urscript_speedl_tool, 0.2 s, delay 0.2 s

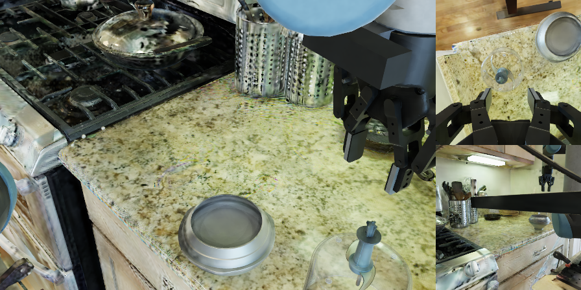R 162 299 370, 0 100 0, -50 0 86, 50. Camera 552, 0 60 80, 100 0 0

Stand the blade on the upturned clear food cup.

halt
